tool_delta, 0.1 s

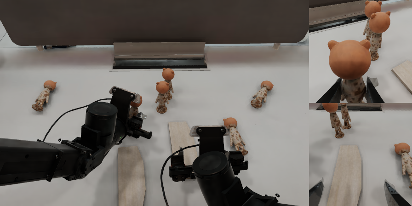R 113 521 300, -7 49 87, 100 1 7, 86. L -60 528 423, 37 43 82, 91 1 -41, 31. Camera 603, 0 75 66, 100 0 0

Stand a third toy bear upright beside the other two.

R500500500500500500501 L529529522500534499469
